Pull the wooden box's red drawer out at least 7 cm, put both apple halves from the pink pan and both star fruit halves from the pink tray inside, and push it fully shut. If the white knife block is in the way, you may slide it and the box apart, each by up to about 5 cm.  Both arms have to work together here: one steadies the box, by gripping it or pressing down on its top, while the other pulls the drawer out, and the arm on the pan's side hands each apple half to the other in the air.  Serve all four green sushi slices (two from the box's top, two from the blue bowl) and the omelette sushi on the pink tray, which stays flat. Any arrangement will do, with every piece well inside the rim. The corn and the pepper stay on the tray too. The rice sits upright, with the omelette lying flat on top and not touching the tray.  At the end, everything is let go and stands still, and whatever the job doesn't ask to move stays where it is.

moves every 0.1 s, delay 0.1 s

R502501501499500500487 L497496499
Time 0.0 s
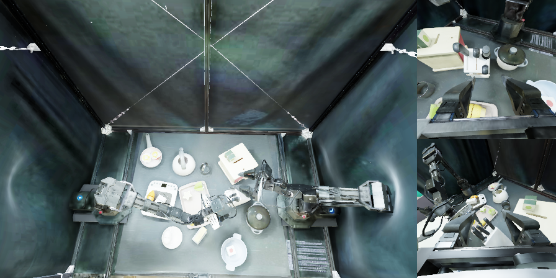C564 R534751323407525528535536586061 L527781300577553534542498409062

R503502502499501499487 L493492498
R507505504497501498493 L485479496499500501500
R509506504496501497500 L479465494
R512509506495502496500 L475458501498501501500
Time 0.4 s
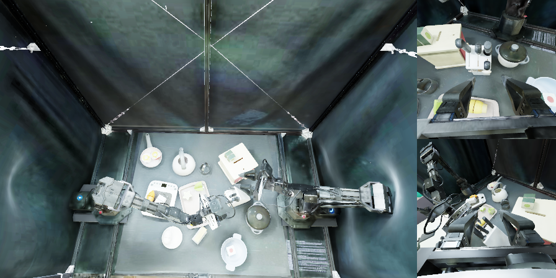C564 R535751324408527528536537585050 L524781300576555535542499409062

R512509506495502496500 L474460508498501503500
R510507505495502496500 L477465511497500502500
R511508505495502495500 L482471523496499503500
R512508505494503495500 L487475534496500505500
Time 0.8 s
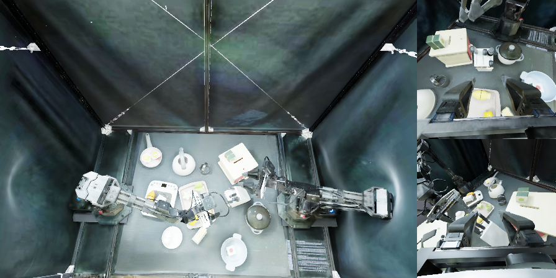C564 R540754326410533529541541582050 L515769301573560532540500408062

R510507504495503496500 L491479535497499504500
R510507504496503495500 L502483536496499503460
R510507504496503495500 L510486536496500503460
R510507505497503495500 L516486536496500502460
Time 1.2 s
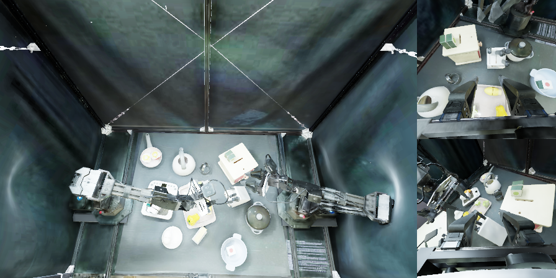C564 R543757327412539529545544578050 L511767311568567531539503408048

R510506506497503495500 L521491538496499502471
R510506505497504494500 L525496536496500503484
R510506505496504494500 L527497537497500503500
R506502504499502496500 L521494528497499501500
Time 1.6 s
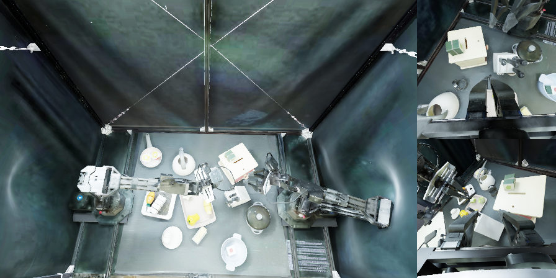C564 R548761329417547530553546572050 L517766325563573527537502407000

R506500505498503497500 L522495527497499501500
R506500506497504496500 L526496529498500502500
R507501507497504495500 L529498535498500503500
R504497505499503497500 L521494526
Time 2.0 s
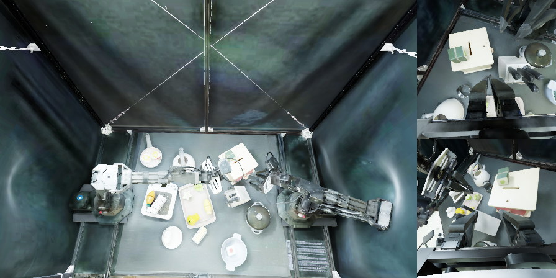C564 R551764330421553531557545568050 L523768332559577525536502407000

R506499506497504496500 L522495524498499500500
R508501507496505493500 L528498522498501500500
R505498507497504495500 L522497518
R505502506497504493500 L516495515
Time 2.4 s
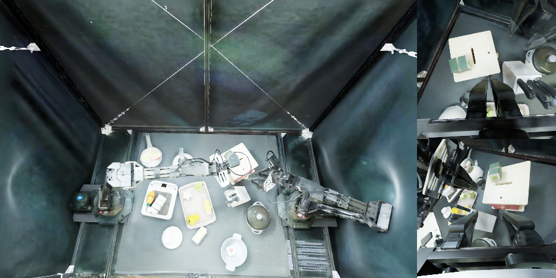C564 R554766332427560533564544563050 L530771340554581523535502407000

R505506505495505490500 L515494509500499498500
R504510505494505486500 L513491506
R502513504493503483500 L508490504
R499513501494502483500 L506487503500500496500
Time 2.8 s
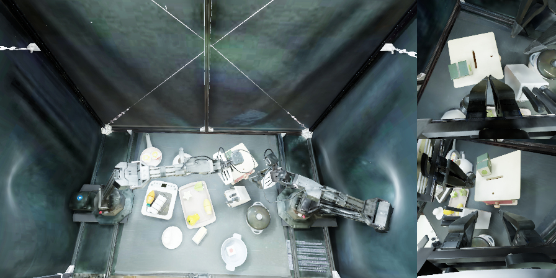C564 R557770333437571533574540555050 L534774343552582522537502407000

R498511500495501484500 L506488503500500496500
R496508500497500487500 L506487503501500496500
R495503501499500492500 L506487504501500496500
R495501501500500494500 L504489503501500497500
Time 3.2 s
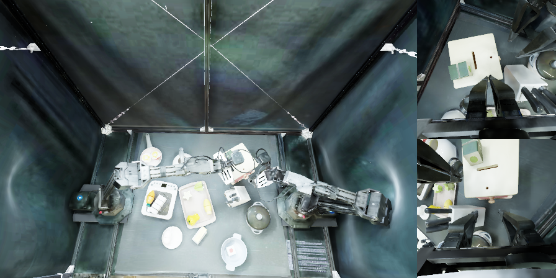C564 R558776333454585528582528550050 L535773343553582522536501407000

R495501500500500494500 L502492503
R496502500499500493500 L501494503
R495500500500500494500 L500496503
R495500501500500495500 L500497501
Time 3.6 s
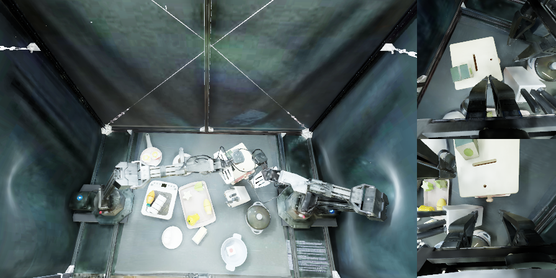C564 R559779333464589527585520548050 L536771343555581522537501407000

R495501500500500495500 L500497500
R495498500500500497500 L500497500
R495496500
R495494501 L500498500
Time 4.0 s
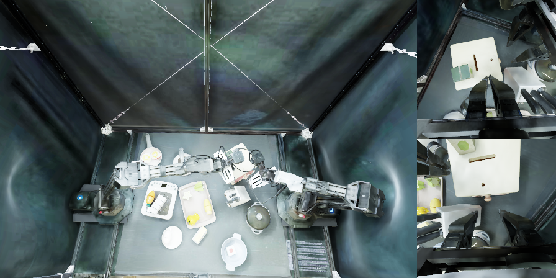C564 R559781333470592526587515547050 L536771344555581523537501407000

R495494501 L500497500
R494494501 L500498500
R494494501
R496495500 L499498500
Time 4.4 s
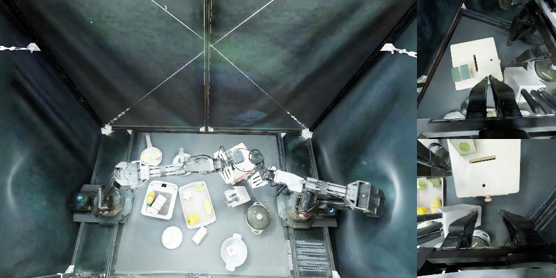C564 R558781333470592526587515547050 L536771344555581523537501407000

R498498500
hold
hold
hold
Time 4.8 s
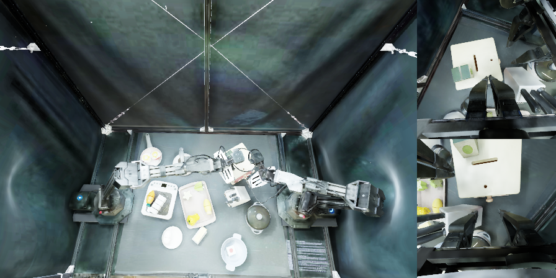C564 R558780333469592526587515547050 L536771344555580523537501407000

hold
hold
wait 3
R499503501501499498487
R499506502502499496487
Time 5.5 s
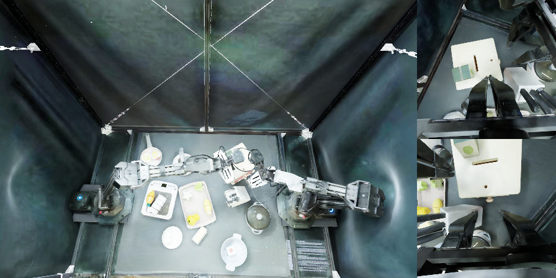C564 R557780334469592526587515548047 L536771344555580523537501407000

R498513504504498494492
R496519506505498492500
R496524507505498493500
R497524507504498495500
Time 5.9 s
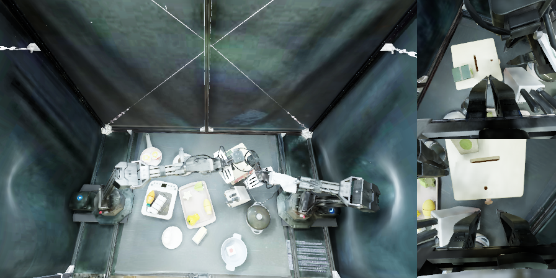C564 R556785335476592530587507549037 L536771344555580523537501407000

R500521506503499496500
R503519504501499497500
R505518502500499497500
R506516502
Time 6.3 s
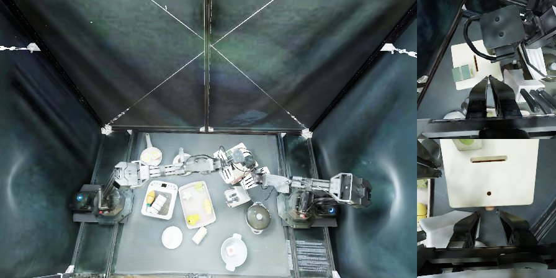C564 R554790337478592532586503551037 L536771344555580523537501407000

R507515503
R507512503
R506511503
R505511503
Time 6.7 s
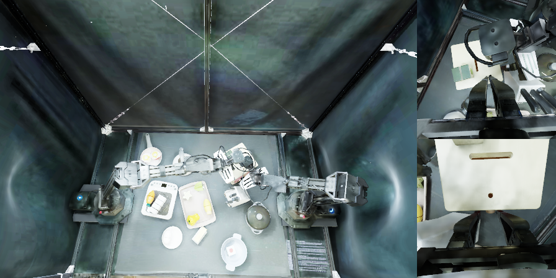C564 R553794338478592532586502552037 L536771344555580523537501407000

R504511503
R505508502
R506505502
R506503501
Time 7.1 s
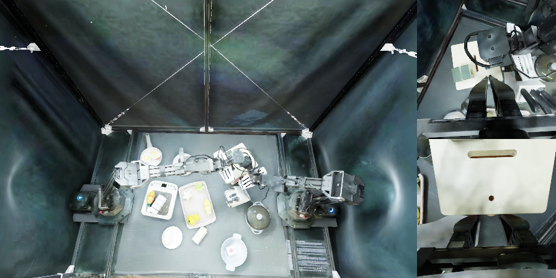C564 R552796339478592532586502552037 L536771344555580523537501407000

R506503501
R506503501
R506503501
R506503501
R505502500
R503501500
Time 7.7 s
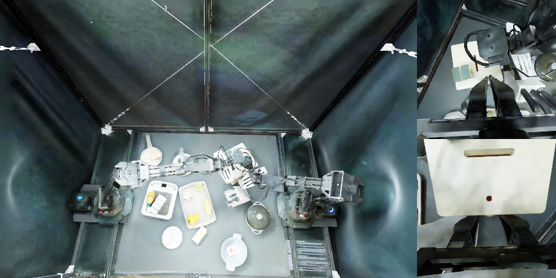C564 R553797339479592532586502551037 L536771344555580523537501407000

hold
hold
hold
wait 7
R500500500500500500462
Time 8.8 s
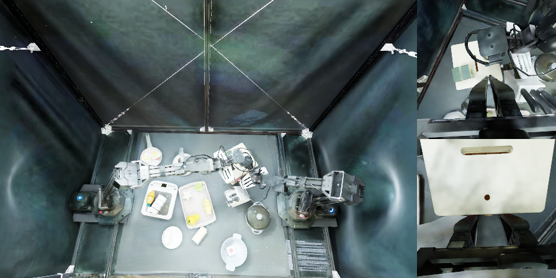C564 R554797339480592532586501551037 L536771344555580523537501407000

R500500500500500500462
R500501499500500500476
R500500500500500500476
R500500500500500500476
R500499500
R500498500
R500497500
R500495500
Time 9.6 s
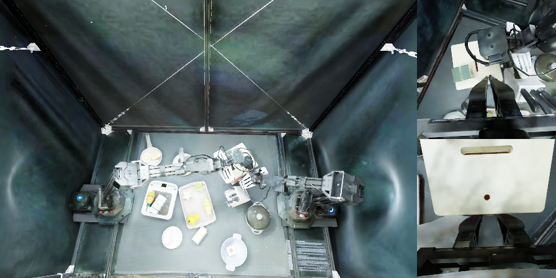C564 R554797339480593532586501551025 L536771344555580523537501407000

R498494502 L500501501
R496494504 L499501502
R493494508 L498502505
R491495511 L497503508
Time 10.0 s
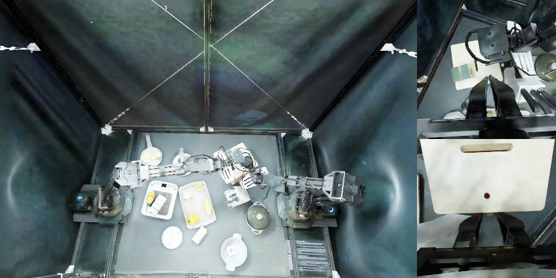C564 R554797339480593531586501551025 L536771344555580523537501407000

R488495515 L496503511500498500500
R487495518 L496502512
R486495519 L496502512
R484494519 L496501512500498500500
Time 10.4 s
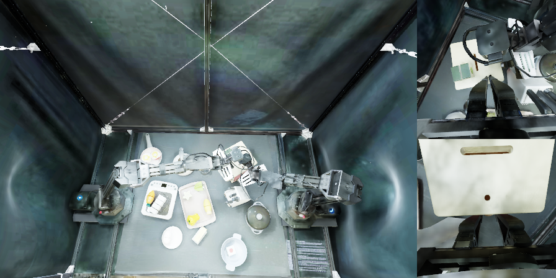C564 R553797342481593531586500551025 L534773347555581523537501407000

R484494518 L496502512
R485494517 L495503511
R486495514 L496502509500499500500
R487496511 L497502507
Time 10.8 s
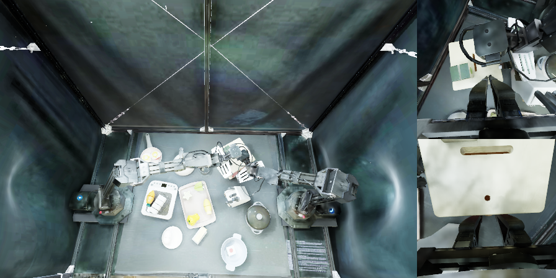C564 R551797346482593531586500551025 L533774350554581524539502408000

R490497507 L499502505
R494498505 L499505502
R494498504 L499510502
R495499503 L500513501
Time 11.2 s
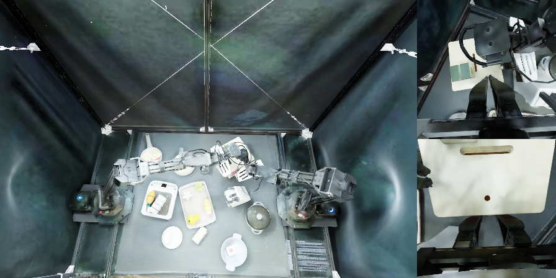C564 R550797348481593531586500550025 L532775352554581524539501408000

R495499503 L500515501
R494499503 L500516502
R494499504 L499518501
R494499504 L499516500
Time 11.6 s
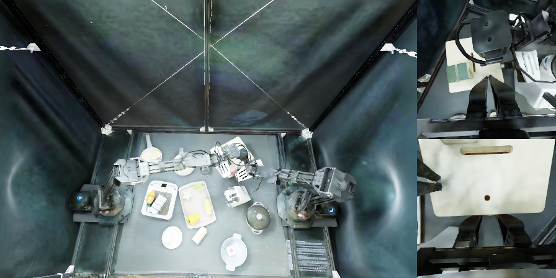C564 R550797348481593532586501551025 L532777352555580525539502408000

R493499504 L499516500
R493498504 L499518501
R493498504 L499520500
R493498503 L499518501
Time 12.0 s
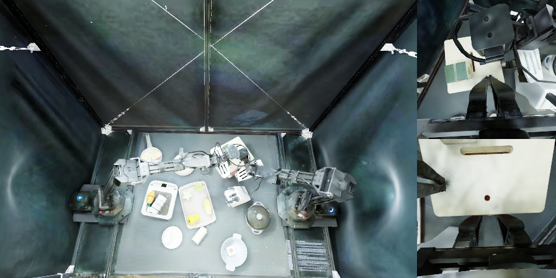C564 R549797348481593532586501551025 L532779352556579525539502408000

R494498504 L499518501
R493498504 L499518501
R493498504 L499518501
R493498504 L498518501498499503500
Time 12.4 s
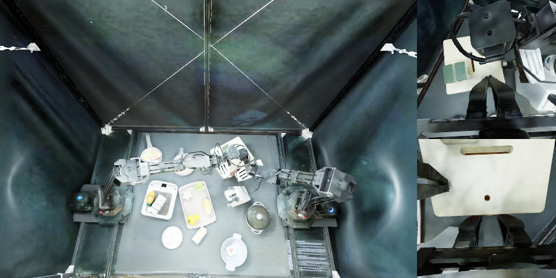C564 R549797348481593532586501551025 L533780352556579525539501408000

R493498504 L498518501498499503500
R493498503 L498518500498499503500
R493498504 L498517500499499503500
R493498504 L498517501499499503500
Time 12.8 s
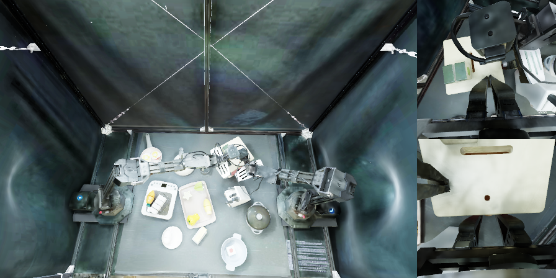C564 R549797348481593532586501551025 L533780352557579525539501408000

R493498504 L498517500499499503500
R493498504 L497516500499500503500
R493498504 L497516500499500503500
R494498501 L497517500499500503500
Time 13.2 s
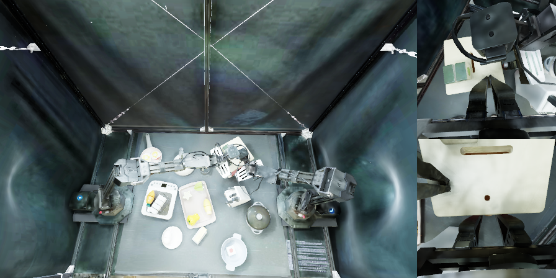C564 R549797348481593532586501551025 L533780353557578525540501408000

R496498499 L497517499499500503500
R499499494 L496517500499500504500
R502498490 L496518500499500504500
R507498482 L496518500499500504500
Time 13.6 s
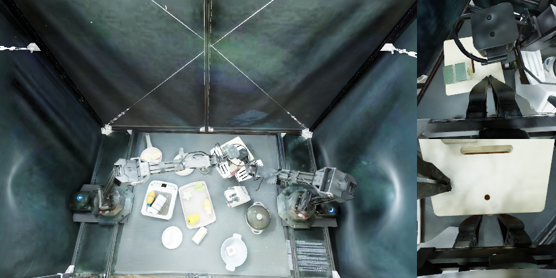C564 R550797348481593532586501550025 L533780353557578525540500408000

R510499477 L496517500499500504500
R511499475 L496517499499500504500
R511499475 L496517499499500504500
R506499482 L496517499499500504500
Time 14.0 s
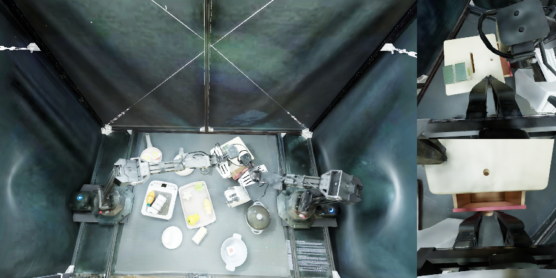C564 R554797341480593533586501550025 L533780353557578525540500408000

R505499484 L496517500499500504500
R505499484 L496517499499500504500
R505499484 L496517500499500504500
R503499488 L497517499499500504500
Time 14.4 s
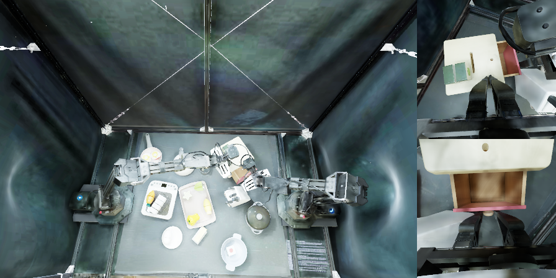C564 R557797336481593532586500550025 L533780353557578525540500408000

R502499490 L497516499499500504500
R501499490 L497517499499500504500
R502499490 L497517499499500504500
R502500490 L496516500499500504500
